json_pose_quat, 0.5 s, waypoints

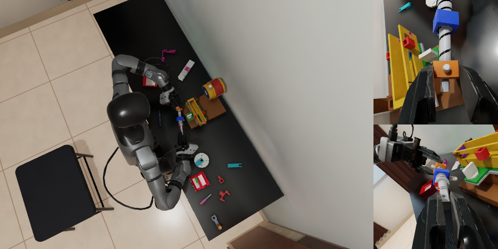R 187 -59 127, 39 92 -1, 72 -31 -63, 10. L 228 72 124, 13 -80 -58, -82 24 -51, 26. Camera 87 -322 1257, 12 25 -96, 90 -44 0
{"right": {"position": [0.187, -0.059, 0.127], "rotation": [0.561, -0.689, -0.173, -0.425], "gripper": 0.010}, "left": {"position": [0.228, 0.072, 0.124], "rotation": [0.163, 0.445, -0.771, 0.426], "gripper": 0.026}}

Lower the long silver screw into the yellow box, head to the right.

{"right": {"position": [0.185, -0.059, 0.125], "rotation": [0.625, -0.710, -0.058, -0.319], "gripper": 0.000}, "left": {"position": [0.224, 0.072, 0.124], "rotation": [0.154, 0.454, -0.773, 0.416], "gripper": 0.000}}
